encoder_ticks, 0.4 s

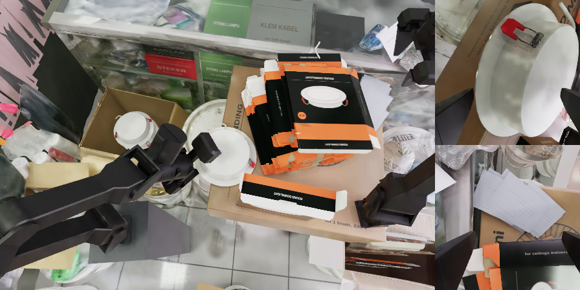R joints -15 103 95 -83 0 81, 315 -394 154, -2 0 -100, -99 11 2, 86. L joints -48 65 16 1 12 -78, 153 83 27, 28 -62 -73, 31 -66 68, 85. Camera -53 57 684, 36 -1 -93, -7 -100 -2
1879,3224,3130,1101,2051,2974,86,1498,2793,2228,2062,2183,1163,85

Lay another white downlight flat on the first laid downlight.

1879,3224,3130,1101,2051,2974,86,1499,2732,2245,1926,2169,1173,86
